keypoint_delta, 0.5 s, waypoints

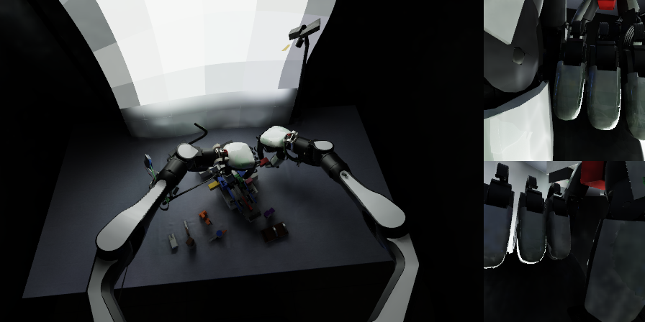R 82 874 436, -72 49 -49, 56 -1 -83, 18, tips 51 95 64, 57 54 70, 21 75 0, 32 74 -16, 44 72 -32. L -1 846 356, 33 76 -56, 87 -2 49, 18, tips 37 -94 66, 39 -55 72, 15 -76 5, 30 -74 -7, 46 -73 -20. Camera 953, 0 89 45, 100 0 0

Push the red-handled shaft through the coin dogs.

R500500500504500494496500506t500501500i500500500 L495467505505501504495501498t500500500i500499500m500500500
